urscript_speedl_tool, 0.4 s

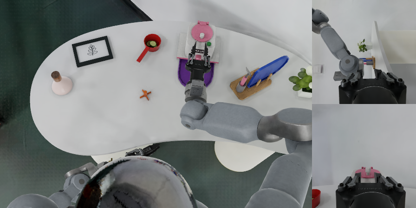R 168 1016 673, 15 4 99, 99 0 -15, 33. L 3 1078 289, 89 0 46, 0 100 0, 31. Camera 1143, 0 92 39, 100 0 0

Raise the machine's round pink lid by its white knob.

speedl(in_tool([0.002, 0.006, 0.084, 0.00, 0.00, 0.00]), a=5) # right
rq_move(170) # right
speedl(in_tool([0.000, 0.000, 0.000, 0.00, 0.00, 0.00]), a=5) # left
rq_move(174) # left
